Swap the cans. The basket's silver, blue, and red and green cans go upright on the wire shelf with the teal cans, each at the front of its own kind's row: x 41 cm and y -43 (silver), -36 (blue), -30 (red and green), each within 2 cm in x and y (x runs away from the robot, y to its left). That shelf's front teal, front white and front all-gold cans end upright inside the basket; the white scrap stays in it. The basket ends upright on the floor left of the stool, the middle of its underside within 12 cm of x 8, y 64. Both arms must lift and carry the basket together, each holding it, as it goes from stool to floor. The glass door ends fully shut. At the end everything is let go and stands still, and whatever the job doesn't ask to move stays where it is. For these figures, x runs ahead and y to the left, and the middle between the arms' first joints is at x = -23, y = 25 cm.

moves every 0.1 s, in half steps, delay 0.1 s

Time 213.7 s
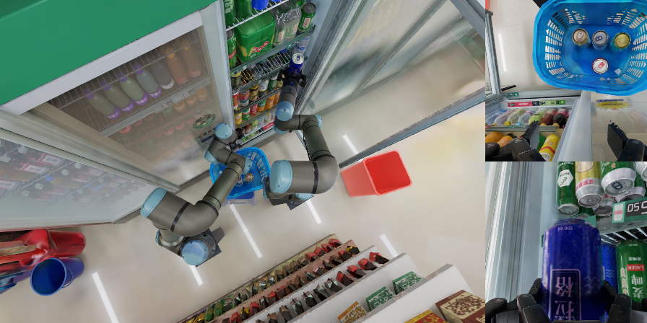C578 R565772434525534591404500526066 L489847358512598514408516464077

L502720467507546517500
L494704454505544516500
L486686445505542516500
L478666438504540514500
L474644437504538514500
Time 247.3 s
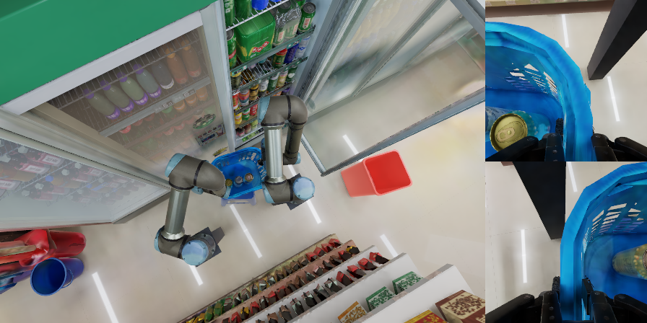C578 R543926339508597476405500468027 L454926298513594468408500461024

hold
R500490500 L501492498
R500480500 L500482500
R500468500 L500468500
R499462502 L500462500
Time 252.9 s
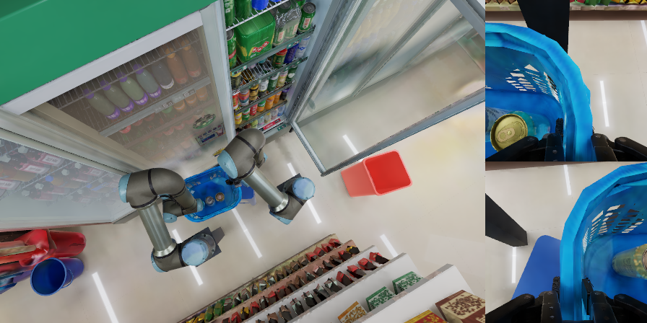C578 R489920304510597476407500463027 L402920259515594469411500455024

R469498486 L472500482
R471498486 L472500482
R469500486 L470500484
R468498488 L470500484
R468498488 L470500482500498500490
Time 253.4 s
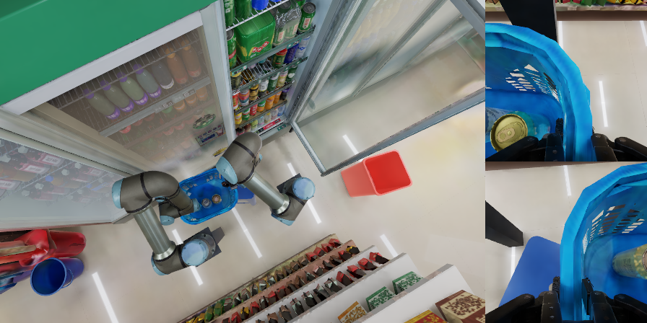C578 R482920301510596476408500462027 L396920255515594469411500455024

R469498486500498500490 L472500482
R469500486 L470500482
R469500486 L470500482
R471500486 L471500484
R471500486 L472500482
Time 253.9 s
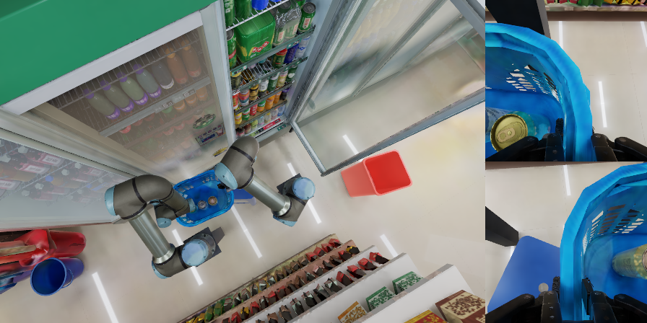C578 R475920298510596476408500461027 L390920251516594470411500454024

R471500486 L472500482
R469500486500498500490 L471500480500498500490
R469500486 L470500482
R469500486 L470500482
R471500484 L471500484
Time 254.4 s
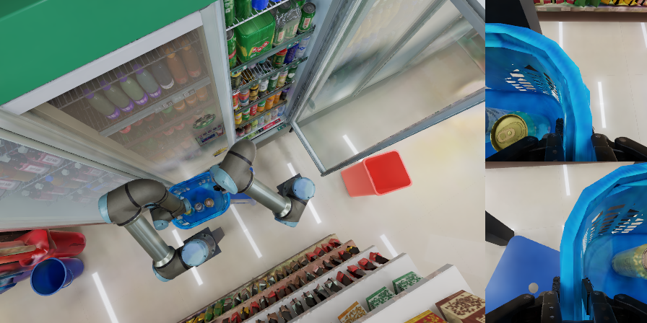C578 R469920295510597476408500460027 L384920247516594470411500454024

R470500484 L472500482
R471500484 L472500482
R470504484500498500490 L472502482
R471506484 L472506482500498500490
R469510486 L472508482
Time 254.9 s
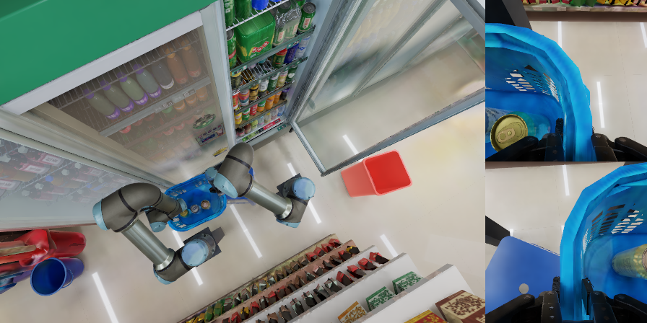C578 R462921292510597476408500460027 L377920243516594470412500453024

R471508484 L472510482
R471510484 L472510482
R471508484 L472510482
R471510484 L473510481
R473508487500498500490 L477508482
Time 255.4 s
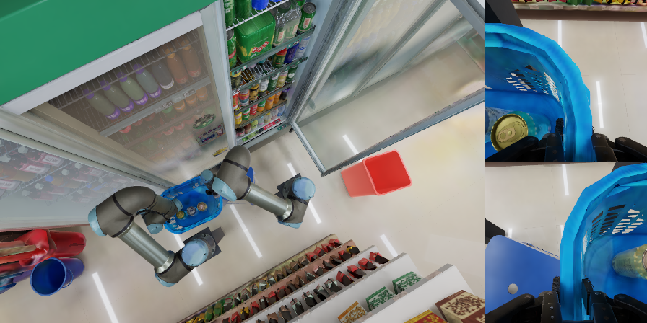C578 R456923288510597476409500459027 L371922240517594470412501453024

R475514487 L478514482
R477518488 L480518485498498499490
R477522486 L480522485
R477520486 L480522485
R477520488 L480522485
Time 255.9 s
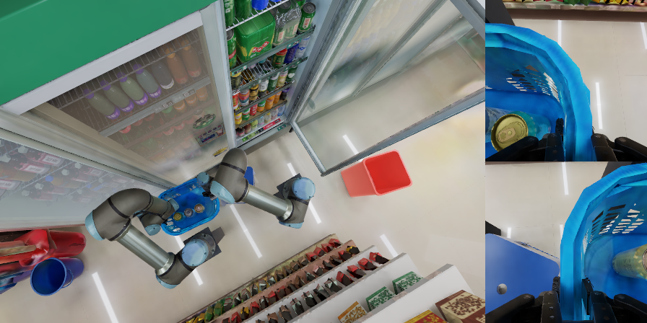C578 R450926286511597476409500459027 L366925236517594470412500452024

R477522488 L478524484
R477522488 L478522484
R478520489 L480522485
R480522489500498500490 L482522486
R482524490 L483526486
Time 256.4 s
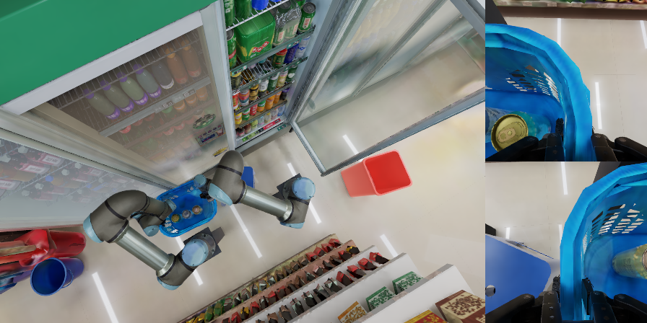C578 R445931283511597476409500458027 L361930234517594470413501452024

R482528490 L483528486
R482528490 L485528489499498502490
R482528490 L483528488
R482526490 L483528488
R482526490 L483528488
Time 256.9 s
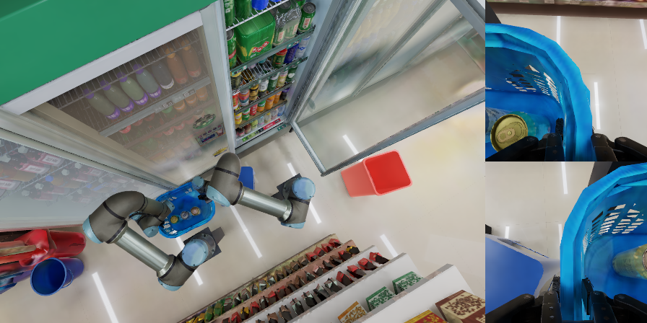C578 R441937281511597476409500458027 L357936231517594470413500451024

R482526490 L485528489
R486528491 L487528489
R488530492 L489530490
R490530492 L490532491
R489532494 L490534491
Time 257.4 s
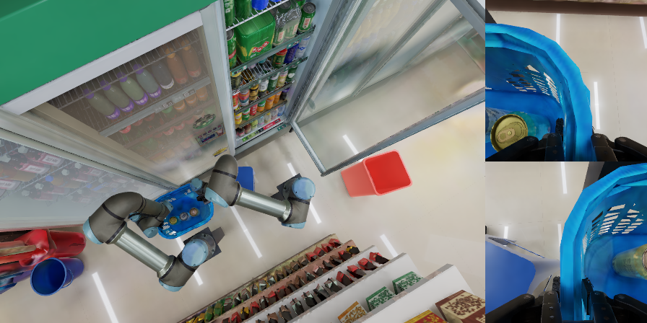C578 R438943279511597476409500458027 L354942229517594470413500451024

R489532494 L492532491
R489532494500498500490 L490532492
R489530494 L490532492
R489530494 L490532492
R491530495 L492532493
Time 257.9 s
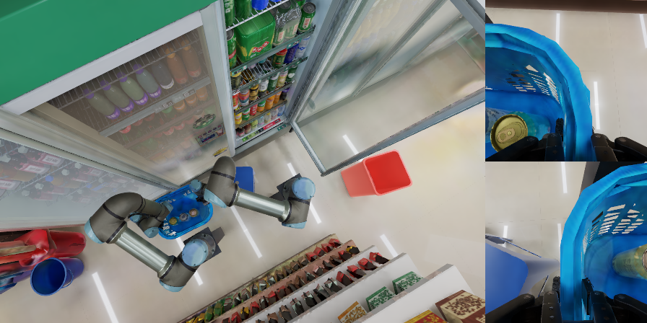C578 R436950278511597476410500457027 L352949228517594470413500451024

R494532494 L494532494
R495532496 L496534494
R493534496 L496534494
R495534496 L496534494
R493532496 L494532494
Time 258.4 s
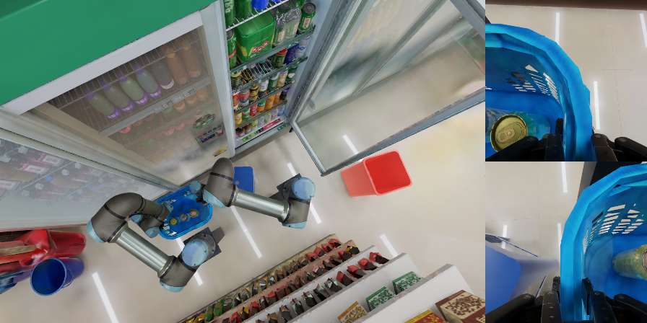C578 R434957278511597476410500457027 L351956227517594470413500451024

R493532496 L496532494
R493532496 L496532494
R495532496 L497534495
R497532497 L497534495
R497532497 L497534495
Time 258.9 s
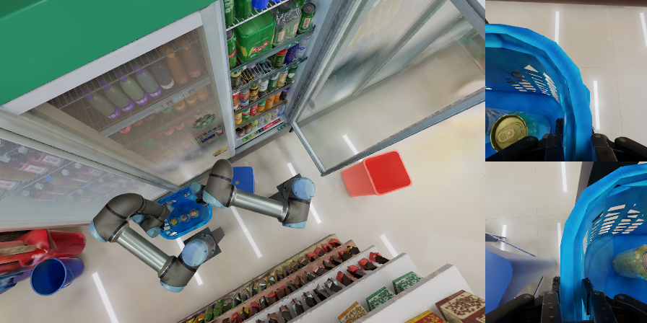C578 R433964277511597476410500457027 L350964226517594470413500451024

R496534499 L497534495
R497534497 L497534495
R496534499 L497534495
R497532497 L497534495
R496532499 L497534495
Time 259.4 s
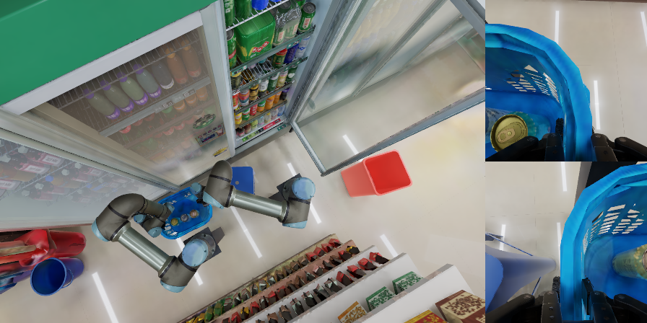C578 R433972277511597476410500457027 L349971226517594470413500451024

R496532499 L497534495
R496534499 L499534496
R499534497 L499534496
R499534497 L499534496
R499532497 L499534496
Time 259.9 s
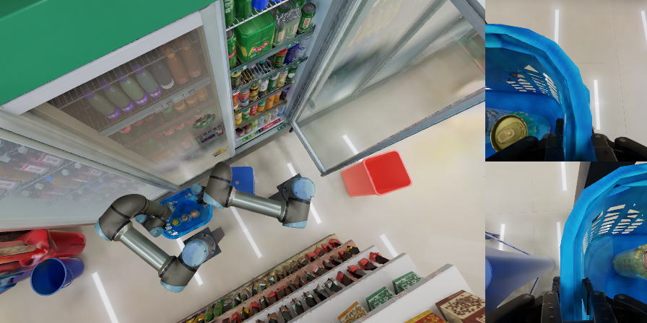C578 R432979276511597476410500457027 L348978226517594470413500451024

R498534499 L499534496
R498534499 L499534496
R498532499 L499532496
R501532498 L501534496
R501532498 L501534496
